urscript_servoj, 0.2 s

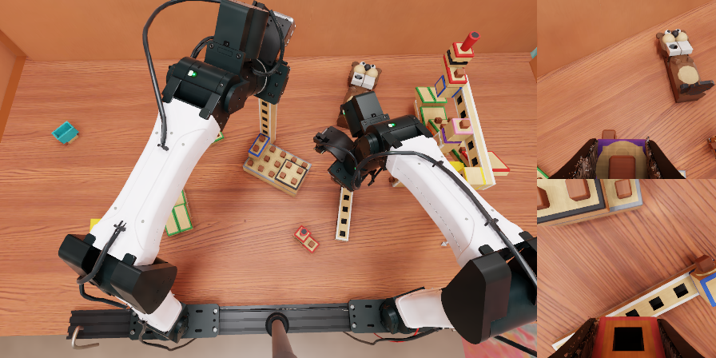R joints 17 95 74 -61 -6 -31, 311 -140 125, 11 14 -98, 74 -68 -1, 30. L joints -26 106 115 -50 4 2, 452 14 315, 64 -39 -66, -50 -86 2, 30. Camera 60 34 796, 34 -1 -94, -3 -100 0
servoj([0.2892, 1.6523, 1.2883, -1.0613, -0.1097, -0.5404]) # right
rq_move(174) # right
servoj([-0.4591, 1.8580, 2.0001, -0.8705, 0.0620, 0.0335]) # left
rq_move(175) # left

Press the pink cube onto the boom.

servoj([0.2803, 1.6683, 1.2250, -1.0641, -0.0635, -0.7821]) # right
rq_move(255) # right
servoj([-0.4510, 1.8738, 1.9844, -0.8770, 0.0779, 0.0408]) # left
rq_move(255) # left
